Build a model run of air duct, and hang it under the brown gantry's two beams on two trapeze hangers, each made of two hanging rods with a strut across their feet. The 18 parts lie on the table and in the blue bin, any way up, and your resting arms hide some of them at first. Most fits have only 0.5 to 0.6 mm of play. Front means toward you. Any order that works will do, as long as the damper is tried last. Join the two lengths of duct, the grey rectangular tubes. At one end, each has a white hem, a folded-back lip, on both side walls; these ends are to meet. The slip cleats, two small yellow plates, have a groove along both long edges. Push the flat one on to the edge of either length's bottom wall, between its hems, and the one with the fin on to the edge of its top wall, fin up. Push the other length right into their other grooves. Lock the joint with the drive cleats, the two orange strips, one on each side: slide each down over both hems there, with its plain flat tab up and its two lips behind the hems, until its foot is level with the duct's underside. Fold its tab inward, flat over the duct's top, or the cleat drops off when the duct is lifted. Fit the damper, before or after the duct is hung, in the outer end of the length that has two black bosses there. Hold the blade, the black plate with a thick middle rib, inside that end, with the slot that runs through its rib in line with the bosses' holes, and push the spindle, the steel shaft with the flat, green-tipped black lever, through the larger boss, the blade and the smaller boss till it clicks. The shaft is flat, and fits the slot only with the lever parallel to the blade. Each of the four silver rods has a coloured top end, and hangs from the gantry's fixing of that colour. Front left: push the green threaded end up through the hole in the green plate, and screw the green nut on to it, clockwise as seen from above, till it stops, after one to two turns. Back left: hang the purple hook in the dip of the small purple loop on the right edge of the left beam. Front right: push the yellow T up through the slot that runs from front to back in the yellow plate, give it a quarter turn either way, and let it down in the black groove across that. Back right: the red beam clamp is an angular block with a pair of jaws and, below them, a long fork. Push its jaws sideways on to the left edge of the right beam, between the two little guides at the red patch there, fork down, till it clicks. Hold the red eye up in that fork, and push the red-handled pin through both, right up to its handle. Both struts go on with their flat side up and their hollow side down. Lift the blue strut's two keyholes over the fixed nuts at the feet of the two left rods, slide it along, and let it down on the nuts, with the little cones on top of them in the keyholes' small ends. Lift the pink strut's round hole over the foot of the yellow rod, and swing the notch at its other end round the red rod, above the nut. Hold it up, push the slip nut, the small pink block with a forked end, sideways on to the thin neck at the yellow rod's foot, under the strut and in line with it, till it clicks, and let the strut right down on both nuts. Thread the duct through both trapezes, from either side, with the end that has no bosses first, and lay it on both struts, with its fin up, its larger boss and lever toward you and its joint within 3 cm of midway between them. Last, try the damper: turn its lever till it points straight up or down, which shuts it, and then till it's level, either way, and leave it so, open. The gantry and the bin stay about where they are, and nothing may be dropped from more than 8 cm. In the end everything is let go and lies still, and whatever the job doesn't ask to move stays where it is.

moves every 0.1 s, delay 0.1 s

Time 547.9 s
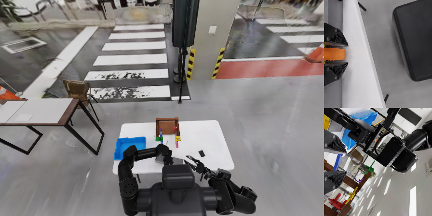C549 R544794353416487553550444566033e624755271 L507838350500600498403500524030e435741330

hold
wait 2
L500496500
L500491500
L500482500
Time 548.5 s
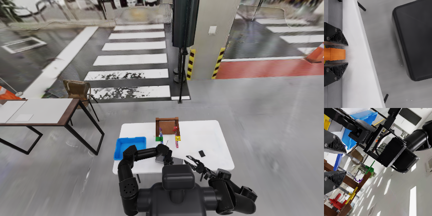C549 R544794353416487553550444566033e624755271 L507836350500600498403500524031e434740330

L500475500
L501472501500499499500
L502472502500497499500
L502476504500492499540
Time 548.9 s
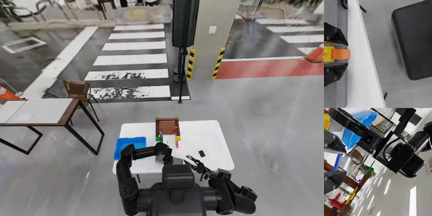C549 R544794353416487553550444566033e624755271 L507826350500600497402501522031e431737330

L503481504499488498540
L502487504498484498540
L503491504497482498540
L503493504497481498532
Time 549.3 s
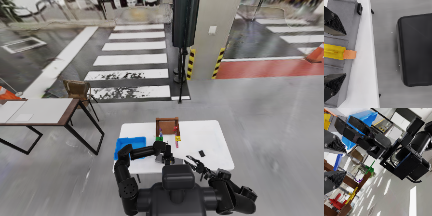C549 R544794353416487553550444566033e624755271 L508820351502600496400503503075e428737329

L503494505497481498521
L503495504497481498509
L503496504497481498500
L503498504497481498500
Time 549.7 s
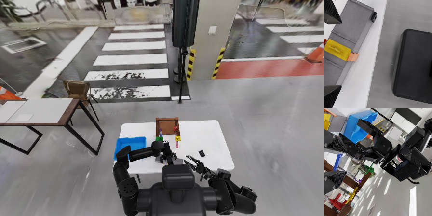C549 R544794353416487553550444566033e624755271 L509818354507600493403505475102e426739327

L503499505497481498500
L503500504497481498500
L503500504497481498500
L503502504497481498500
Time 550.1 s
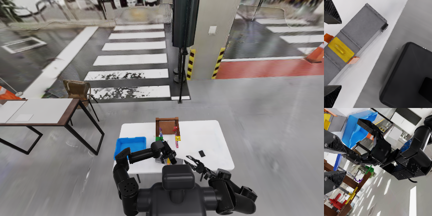C549 R544794353416487553550444566033e624755271 L510817356511599491414505449102e425742324

L504503504497481498500
L504504504497481498500
L505505504497481497500
L505506504497481497500
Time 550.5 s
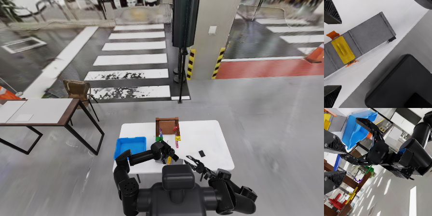C549 R544794353416487553550444566033e624755271 L510819359517598492434505425102e427746322

L505507503497482498500
L506508504497482498500
L505509504497482498500
L502507502498488499500
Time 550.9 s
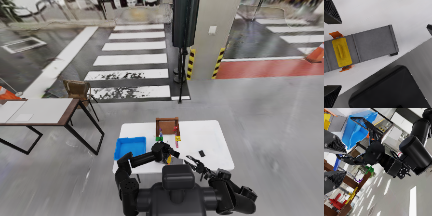C549 R544794353416487553550444566033e624755271 L512822360521597493454503412102e428750320

L502506502498492499500
L502506503499491499500
L502508503499490499500
L502506502499492499500
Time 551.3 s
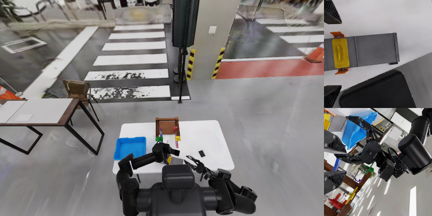C549 R544794353416487553550444566033e624755271 L512825361524597494468501405102e431753318

L501505503499493499500
L501506503499493499500
L501504501499496499500
L501502500
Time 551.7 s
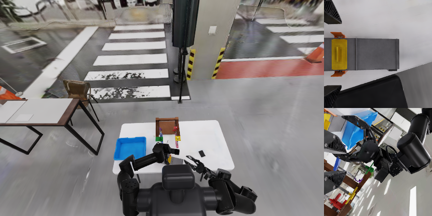C549 R544794353416487553550444566033e624755271 L513826362525597494476501403102e432755317

hold
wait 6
L500503500
L500507500
L500510500
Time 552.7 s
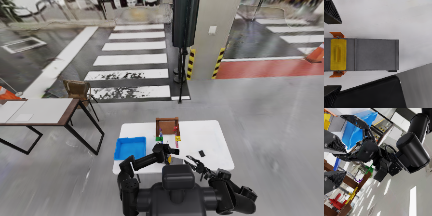C549 R544794353416487553550444566033e624755271 L513827362526597495476501403102e432756316

L500512500
L499511500
L499510499
L499501500500500501483
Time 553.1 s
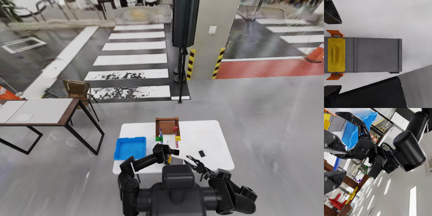C549 R544794353416487553550444566033e624755271 L513832362526597495476501403102e433757315

L498494500499500501483
L498491501500500500475
L499493501501500500483
L498496501500500500482
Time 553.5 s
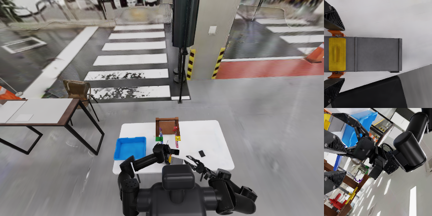C549 R544794353416487553550444566033e624755271 L513830362525597494476500403081e433756316

L498498500500500500487
L498500500500500500484
L497502500500500501488
L497503499500500501488
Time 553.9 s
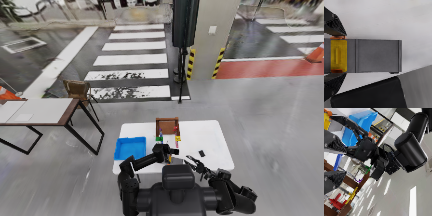C549 R544794353416487553550444566033e624755271 L512829363526597494477501403066e432756316

L497504499500500501492
L497506498500500501493
L497507498499500501495
L497506497
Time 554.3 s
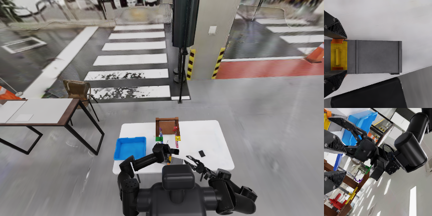C549 R544794353416487553550444566033e624755271 L512829363526597495476501403057e432756316

L497505497
L497504497
L497504497
L497504497
L497504497
L497504497
L497504497
L497505497499500501489
L497505497499500501489
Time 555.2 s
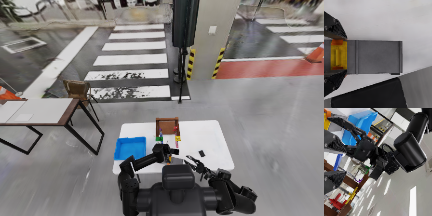C549 R544794353416487553550444566033e624755271 L512830364525597495476501403055e433756316

L497506496499500501491
L497506496499500501495
L497507496
L497507495
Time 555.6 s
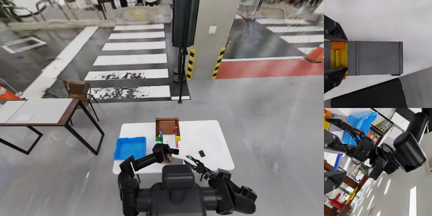C549 R544794353416487553550444566033e624755271 L512830364525597495476502403047e433756316

L497507495
L497508496
L497508496
L497508496
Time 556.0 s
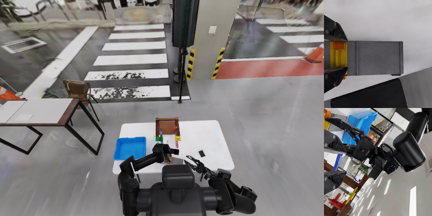C549 R544794353416487553550444566033e624755271 L512830364526597495476502403047e433756316

L500500500500500500500
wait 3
L499497499
L499492498
L498483498
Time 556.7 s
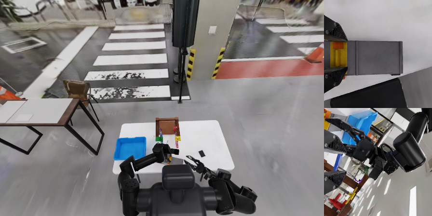C549 R544794353416487553550444566033e624755271 L513829363526596495476501403046e432756316

L496476499501499500500
L489476502502495498480
L483478504503492495480
L476484505503487493484
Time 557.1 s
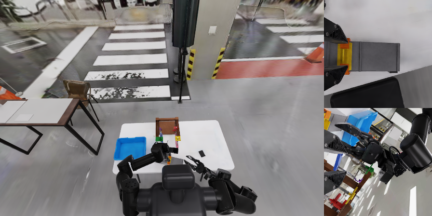C549 R544794353416487553550444566033e624755271 L509820364529596499483504402031e427755313

L473488505504484492494
L473492505504483491500
L476494504504484491500
L478495505504483491500
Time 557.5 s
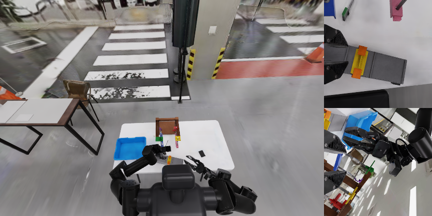C549 R544794353416487553550444566033e624755271 L498817367539591513507511401025e418758301

L479496505504483491500
L481497505504483491500
L482498505503483492500
L486500505503483491500
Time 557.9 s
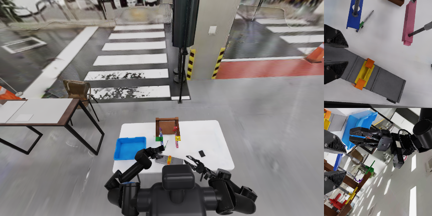C549 R544794353416487553550444566033e624755271 L492815369544586527529514405025e415762288

L489500505504483491500
L491502504504483491500
L494503505504483491500
L496505505503483491500
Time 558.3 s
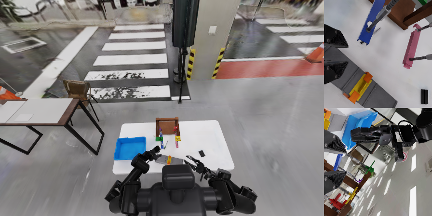C549 R544794353416487553550444566033e624755271 L487816373546576545556515418025e422769272

L497505505503483491500
L500506505504483491500
L502509504504483491500
L504512504503483491500
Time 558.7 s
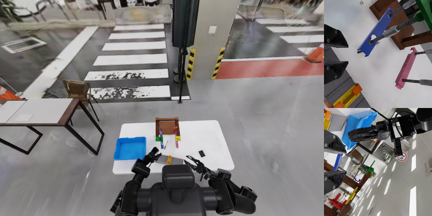C549 R544794353416487553550444566033e624755271 L487817376543568559573512433025e432773261

L505512504503483491500
L509513505503483491500
L511516504503484491500e523501486
L513517507502488493500e511501497
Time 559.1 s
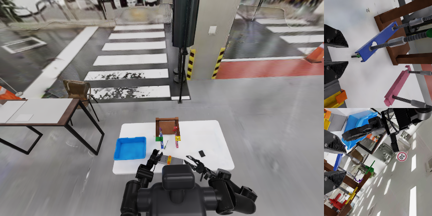C549 R544794353416487553550444566033e624755271 L489821379534559573589505454025e447775252

L512519509501491496500
L513515513501495497500
L510514512e493503518
L505509511e483502519
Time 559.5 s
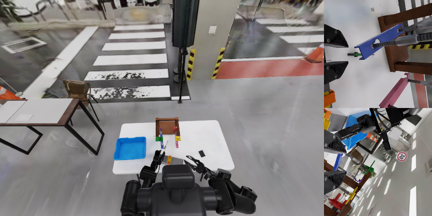C549 R544794353416487553550444566033e624755271 L494828383529556578594500465025e452776253

L503507510
L505506508
L504506507e488500514
L504505506e484499515
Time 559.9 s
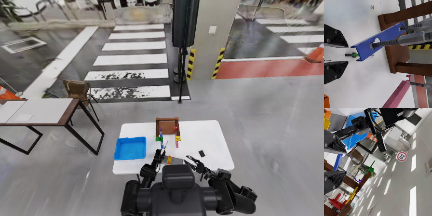C549 R544794353416487553550444566033e624755271 L495831386529556578594500465025e448777259

L502504506
L503504506
L503504506
L503503504e489499512
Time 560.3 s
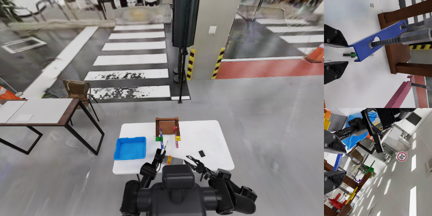C549 R544794353416487553550444566033e624755271 L496833389529556578594500465025e445777263

L502501502e487498509
hold
hold
hold
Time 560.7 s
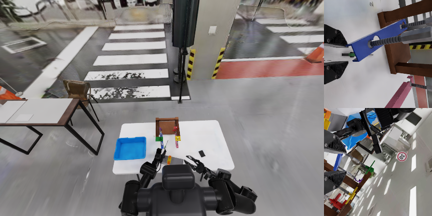C549 R544794353416487553550444566033e624755271 L496834389529556578594500465025e442776265

hold
L501501502
L502503504
L503506507
L505508509e496499515
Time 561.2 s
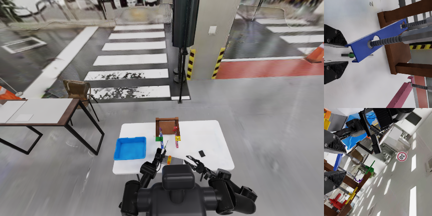C549 R544794353416487553550444566033e624755271 L497835391529556578594500465025e442776267

L505509510e494499518
L503508510
L503505506
L503504505
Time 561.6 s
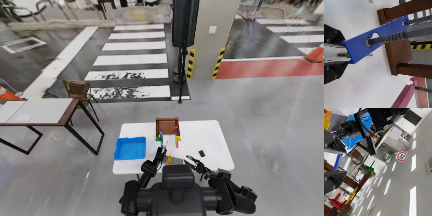C549 R544794353416487553550444566033e624755271 L498838394529556578594500465025e441776272

L504504505
L504505506e495498512
L503504505e493497513
L501504505
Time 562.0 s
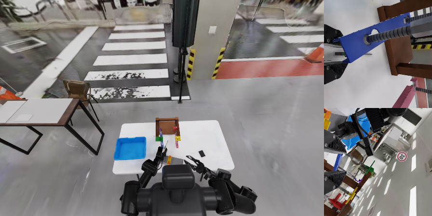C549 R544794353416487553550444566033e624755271 L499840397529556578594500465025e441776275

L502504505
L502502503500500500474
L502500501500500500474
L502499500500501500483
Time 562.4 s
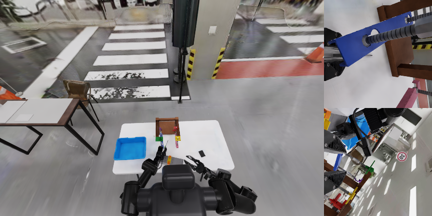C549 R544794353416487553550444566033e624755271 L499841398529556578594500465007e441776277

L502500500500501500494
L501499500500500500494
L500500500500500500494
hold
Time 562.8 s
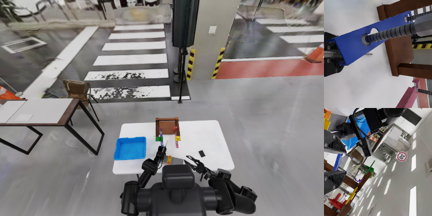C549 R544794353416487553550444566033e624755271 L499841398529556578593500465007e441776277

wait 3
L500496498
L499493495
L499489489
L500486484
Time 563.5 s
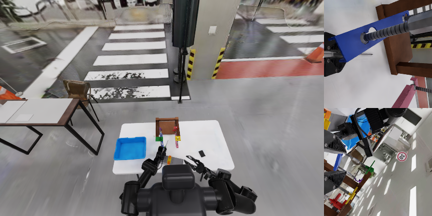C549 R544794353416487553550444566033e624755271 L499839396530556578593500464007e440776276

L504483479e485497487
L505482477e485497487
L505482476
L505482476
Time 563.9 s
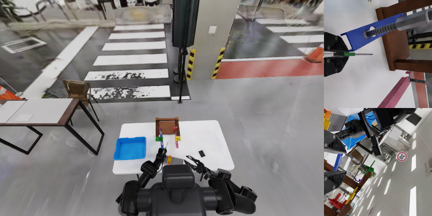C549 R544794353416487553550444566033e624755271 L500832388529556578594500465007e435775270

L501481477
L499481477
L498480477
L498481477
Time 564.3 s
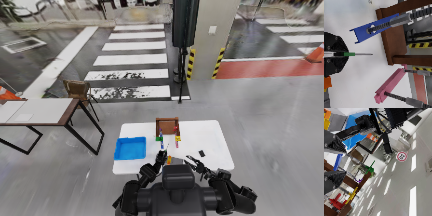C549 R544794353416487553550444566033e624755271 L501825379529556578593500464007e431773264

L498482480501502501494
L498484481501504502494
L499487485501509504494
L500490489501513505494
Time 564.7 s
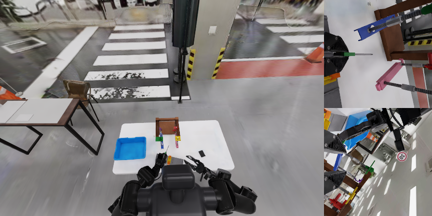C549 R544794353416487553550444566033e624755271 L500818371532556577592503460007e425770259

L500492493502516506494
L501492493502517507494
L499493494502517508494
L500492494503517507494
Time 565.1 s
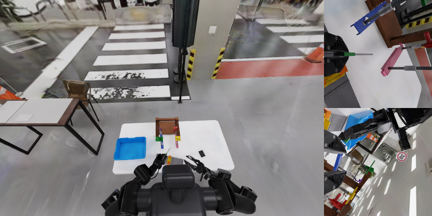C549 R544794353416487553550444566033e624755271 L501815367545558568578512438007e414764265

L499493495503517508494
L500493494502518508494
L500493494502517507494
L499493495503517507494
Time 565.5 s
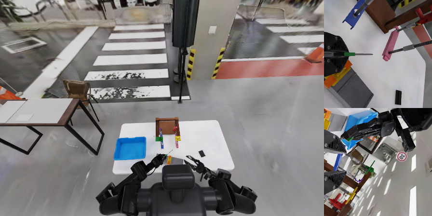C549 R544794353416487553550444566033e624755271 L500813365553561558561520423007e406758272

L500493494503517507494
L500493495503517507494
L500493493502517507494
L499494494502517508494
